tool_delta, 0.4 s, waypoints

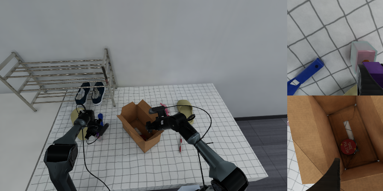R 58 678 392, -39 84 38, 89 24 39, 75. L -299 850 427, -1 100 1, -41 0 -91, 22. Camera 926, 1 74 67, 100 -1 0

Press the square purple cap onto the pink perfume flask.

R500500500500500500501 L500501522499500500479
